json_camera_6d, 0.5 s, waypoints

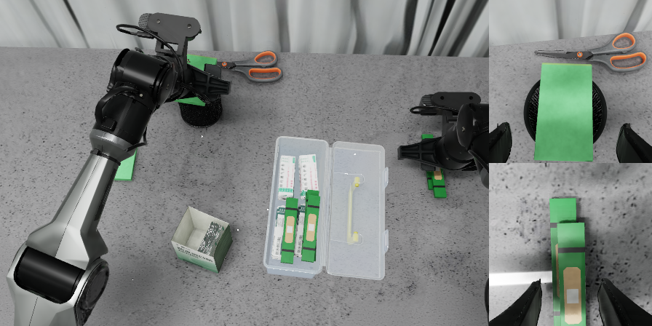R 345 -2 920, 7 21 98, 100 0 -7, 39. L -95 -146 855, 14 -25 96, 98 16 -11, 75. Camera 859, -2 -45 -89
{"right": {"position": [0.345, -0.002, 0.920], "rotation": [0.016, -0.978, 0.209, 0.998, 0.001, -0.070], "gripper": 0.039}, "left": {"position": [-0.095, -0.146, 0.855], "rotation": [0.124, -0.956, -0.264, 0.982, 0.156, -0.106], "gripper": 0.075}}

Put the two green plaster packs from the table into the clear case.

{"right": {"position": [0.343, 0.003, 0.932], "rotation": [0.032, -0.979, 0.199, 0.999, 0.024, -0.045], "gripper": 0.040}, "left": {"position": [-0.094, -0.146, 0.854], "rotation": [0.124, -0.956, -0.265, 0.982, 0.156, -0.105], "gripper": 0.074}}
